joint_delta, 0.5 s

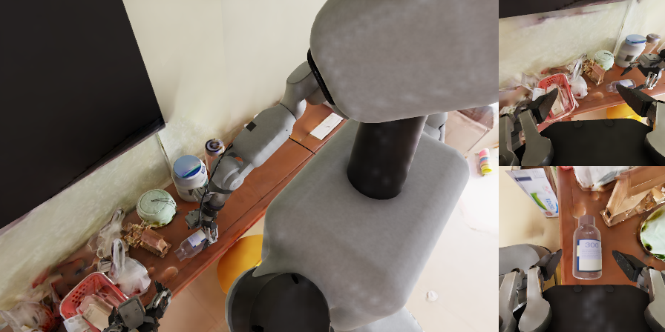R joints 3 64 -78 95 62 -33 -1, 360 121 65, 8 49 -87, 99 -17 0, 93. L joints 119 -73 -71 -134 -24 27 34, 293 343 249, 78 -19 -59, -24 -97 0, 100. Camera -14 269 995, 39 -44 -81, -75 -66 0

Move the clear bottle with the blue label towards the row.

R499551449433521552508501
